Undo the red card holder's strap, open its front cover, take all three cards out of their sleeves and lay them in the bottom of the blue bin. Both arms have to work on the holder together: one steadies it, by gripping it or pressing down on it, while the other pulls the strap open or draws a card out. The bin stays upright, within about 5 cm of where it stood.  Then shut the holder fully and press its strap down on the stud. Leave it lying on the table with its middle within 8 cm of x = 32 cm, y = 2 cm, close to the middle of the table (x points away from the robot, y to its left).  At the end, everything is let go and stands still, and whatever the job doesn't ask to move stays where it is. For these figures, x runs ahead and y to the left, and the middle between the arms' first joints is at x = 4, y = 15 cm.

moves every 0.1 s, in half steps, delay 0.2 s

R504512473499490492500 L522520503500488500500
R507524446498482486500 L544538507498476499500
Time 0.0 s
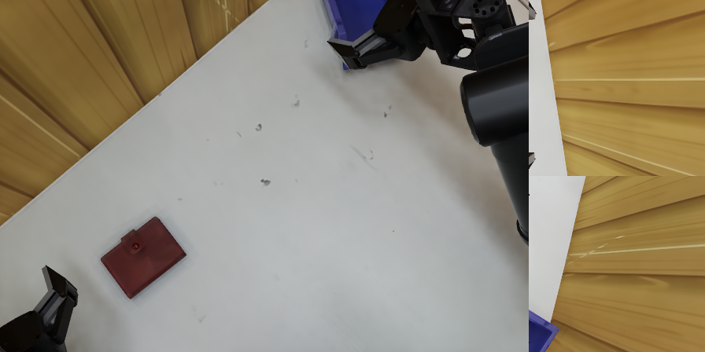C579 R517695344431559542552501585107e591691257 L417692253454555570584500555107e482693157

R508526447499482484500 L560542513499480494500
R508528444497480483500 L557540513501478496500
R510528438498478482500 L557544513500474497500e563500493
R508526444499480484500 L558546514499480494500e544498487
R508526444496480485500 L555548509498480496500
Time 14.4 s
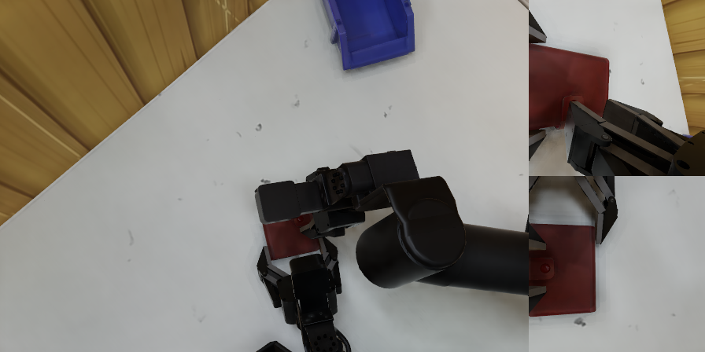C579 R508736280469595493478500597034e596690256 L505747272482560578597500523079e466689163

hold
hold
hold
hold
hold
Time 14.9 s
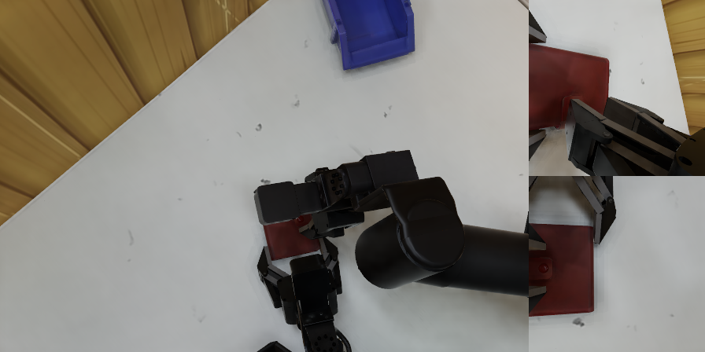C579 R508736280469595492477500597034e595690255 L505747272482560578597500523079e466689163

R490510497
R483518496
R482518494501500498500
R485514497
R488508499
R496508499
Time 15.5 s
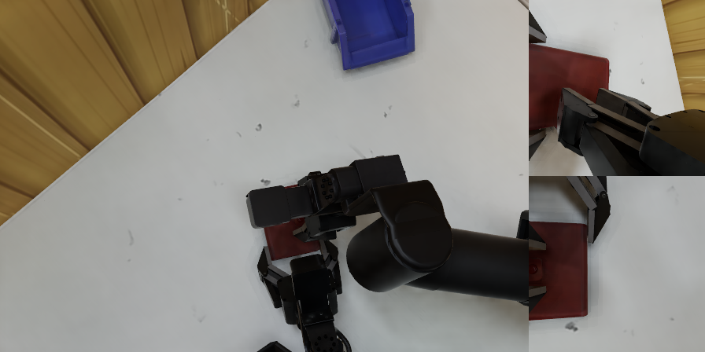C579 R505739279470595493477500597034e593691254 L505747272482560578597500523079e466689163

R497510500
R500514500
R500510500
R501510498
R500510500
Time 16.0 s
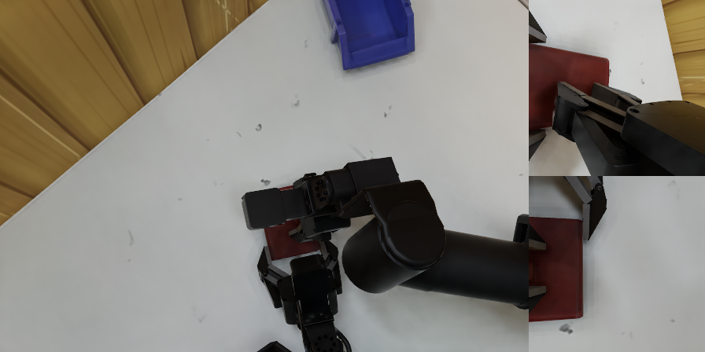C579 R505742279470595493477500597034e592691253 L505747272482560578597500523079e466689163

R500506500500500500477
R500502500500500500477
R500500500500500500485
R498500499500500500488
R498500499500500500488
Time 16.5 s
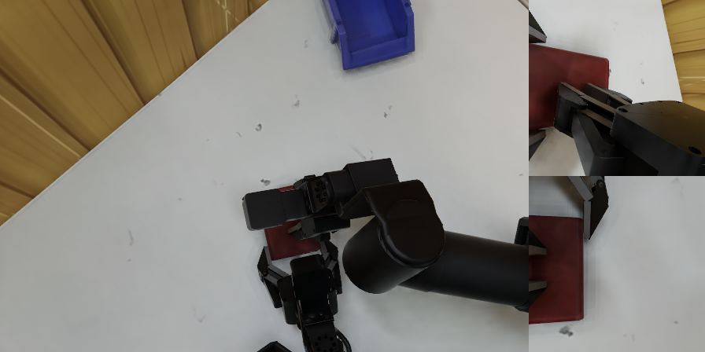C579 R505743279470595493477500597025e594691251 L505747272482560578597500523079e466689163

R500500500500500500488
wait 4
R500498500497500510490
R500496500495500521490
R506492499492500531490
R507490500491500537490
R512488501491502537490e562480458
R512488501491502537490e556478469
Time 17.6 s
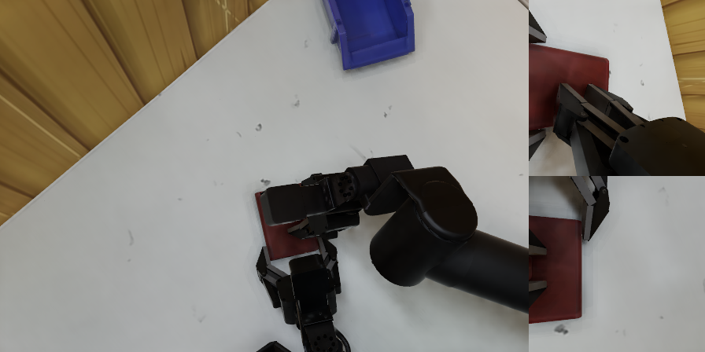C579 R504742279454588489476500597025e600690245 L505747272481560578597500523079e466689163

R513488502491500537490
R513490502491498537490
R512492501491500537490
R512492501491500537490e530484496
R512494501491500537490e526486509
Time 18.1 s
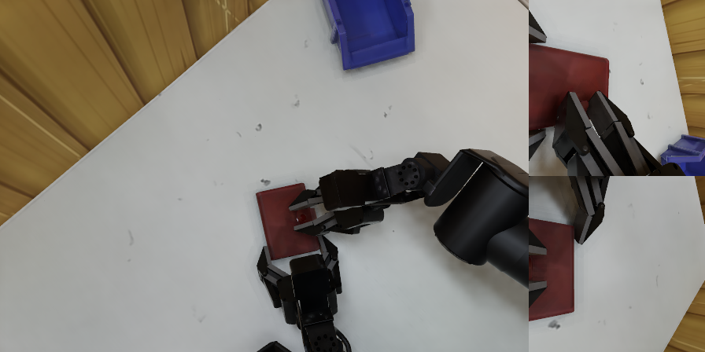C579 R507740280424563482477500597025e612685236 L505746272482560578597500523079e466689163

R512494501493498537490
R507496500496500519514
R503498500499500504514
R500498500500500500510
hold
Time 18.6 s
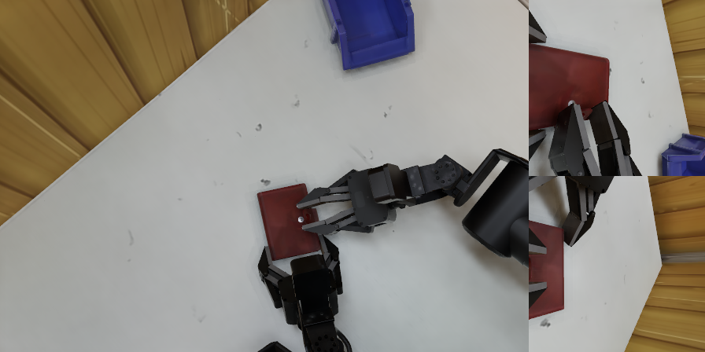C579 R508738280412543479477500597034e615684236 L505747272482560578597500523079e467689163

hold
hold
hold
R502490504504498488500
R504484505507498473500
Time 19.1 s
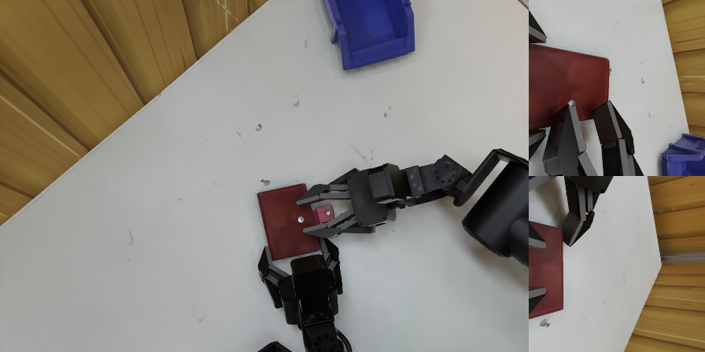C579 R508738280412543479477500597037e615683236 L505747272482560578597500523079e467689163

R503474507509498470500e523486526 L498500499500500500521
R502474504509498470500e517490532 L498500499500500500521
R504478515509498470492 L499492502497500515516
R500478524510498473492 L502486504492500529505
R498482538511498471480 L510476510491500533500
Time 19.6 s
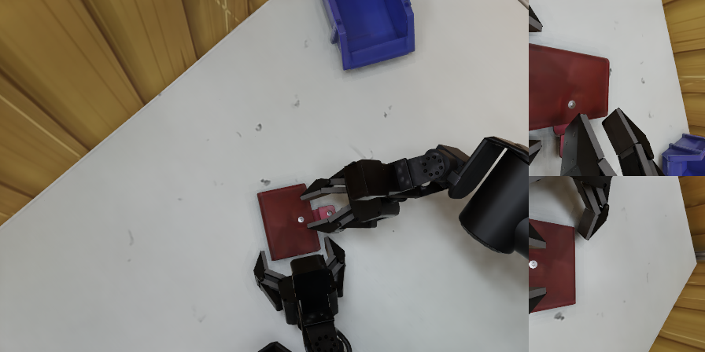C579 R510736282426565482478501597036e618682241 L505747271480561577597503523095e467689163

R498486540508498471484 L507478510492500531500
R495488528506498485490 L507484507496502517500
R497490525506498487482 L504490505495500514500
R503496527506500482484 L502490504494500518500
R498492530506498485493 L507488507496500517500
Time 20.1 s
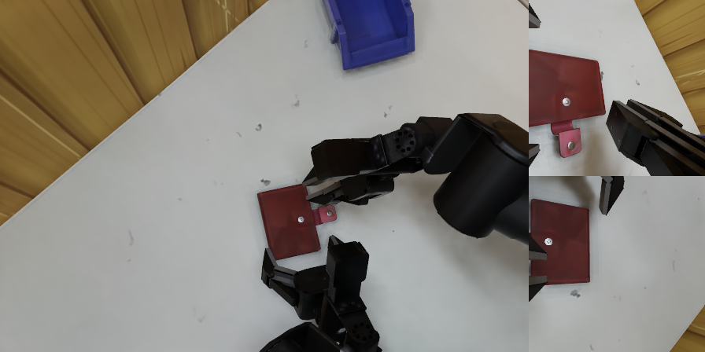C579 R512733290444582486477501597007e613683255 L505743272464560572593529523098e471690171

R497494522505498489500 L502492504497500515500
R500498514503500492500 L500496503499500509500
R499500504 L500492503495500514500e524506505
L502488504494500523500e536508511
R503502502 L507488505494498518500
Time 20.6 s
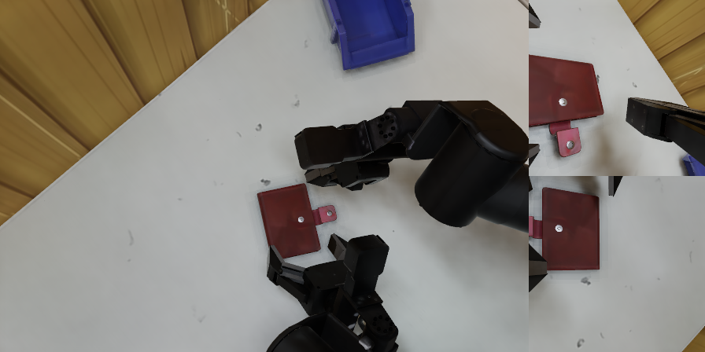C579 R511732294452587488477500597000e610682263 L506741273456557569588543521098e475691176

R503502502 L503490502493498520500
L501488506493500524500
L504490505493500520500e543506508
L502494504497500510500e532506496
L504502498
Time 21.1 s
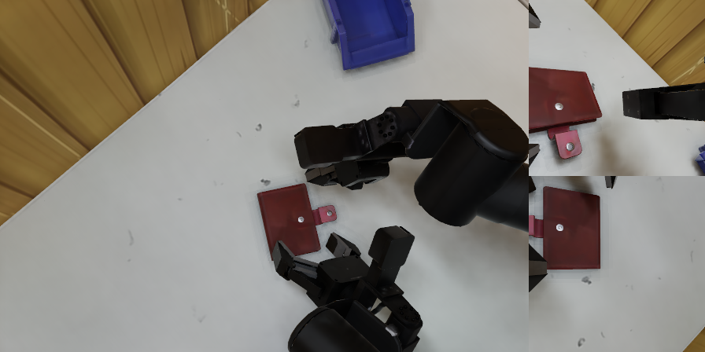C579 R512732295452587488477500597000e610682263 L506738274445550566577561518098e482692179

hold
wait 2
L494504501
L489510502
L483508500
L481504499e502504484
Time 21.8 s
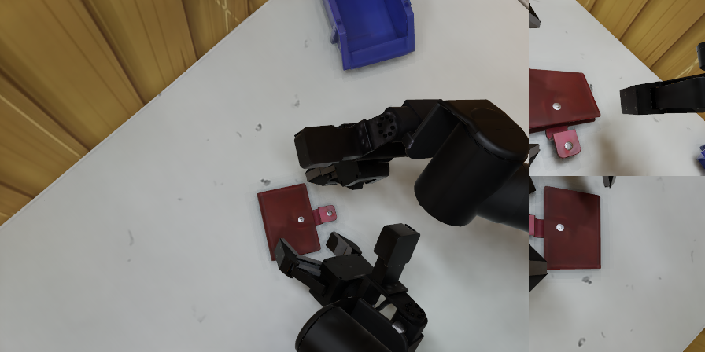C579 R512732295452587488477500597000e610682263 L506739274444551565577561518098e485693178

L487492501e508504481
L495488497
L491476499
L486468500
L480456498
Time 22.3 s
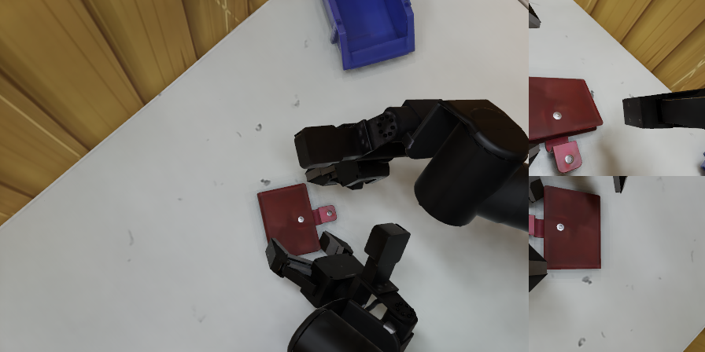C579 R512732295452587488477500597000e610682263 L503737274444551565577561517098e485693176

L475448497e501502481
L460444494e495502477
L453448486
L466470493
L460480494
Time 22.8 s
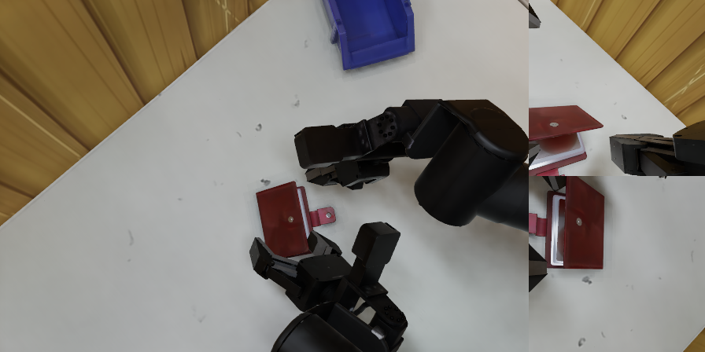C579 R512732295452587488477500597000e610682263 L497727272444551565577562517098e483693173

L445480488
L454480492
L454494492
L443504487
L453500491
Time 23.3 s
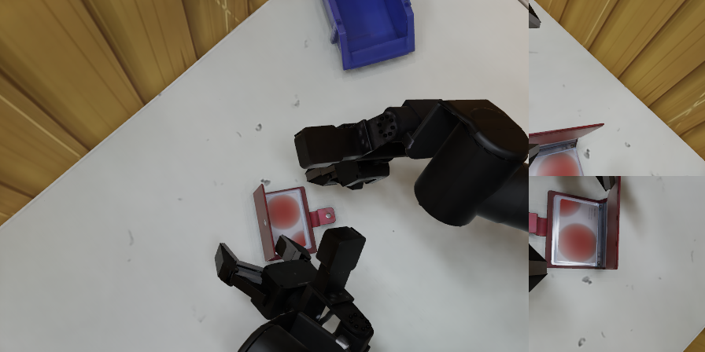C579 R512732295452587488477500597000e610682263 L485722270445552566577561517098e475692168

L460510494
L455524490
L448534487
L460538491
L510528497504502488478
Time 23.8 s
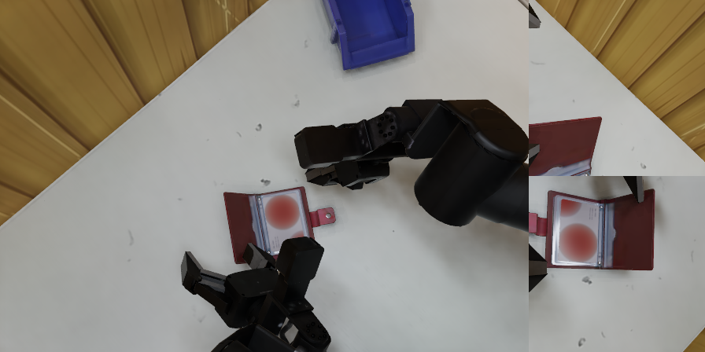C579 R512732295452587488477500597000e610682263 L473727267444551566577561518098e466689163

L553514501509504474478
L554506499506504477484
L554506499506504477474
L568506504510504473477
L553504501508504479485e524508483
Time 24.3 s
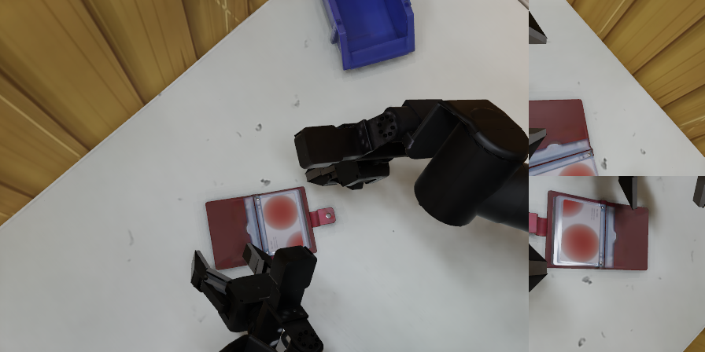C579 R512732295452587488477500597000e610683263 L480731267454556569586547519070e466689159

R486504482 L556506500506504477474e524508483
R471508462 L565504505509504470477
R471504465 L552504503506504477485
R472500468 L549514503506502482477
R469502468 L561520511507502476480
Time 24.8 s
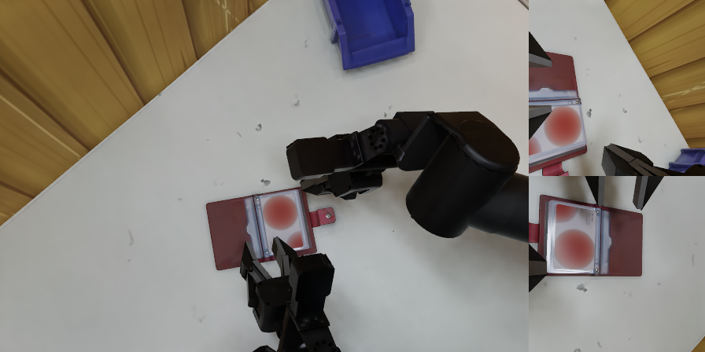C579 R509734289453587488477501597000e607684262 L495732268469559575595526518034e471690156

R469500464 L559522507506502477487
R475500473 L544522507506500485482
R481498479 L537522507504500488485
R483498483 L533520506503502490494
R485498487500500503500 L525516506503502492500
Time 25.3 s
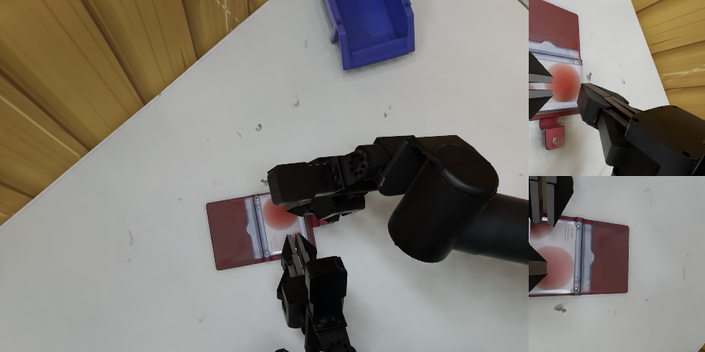C579 R504735283453587489477500597000e604686260 L506737271479558579598509519003e476692155

R487498491 L519514504502500494500
R491498491 L518510503
R491498491 L515508503501500496500
R491500491 L513506502
R490498493 L513508502502500497500
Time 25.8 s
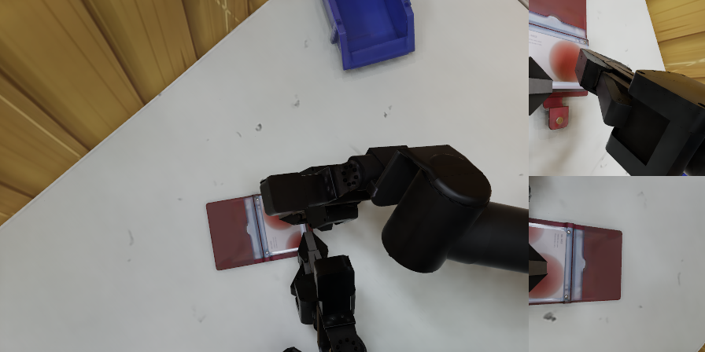C579 R501736280452587489477500597000e602687259 L511740273483558580598503519000e479693156

R492498494 L515506503503500495500
R492498497 L512506501
R496498499 L506502499
hold
hold
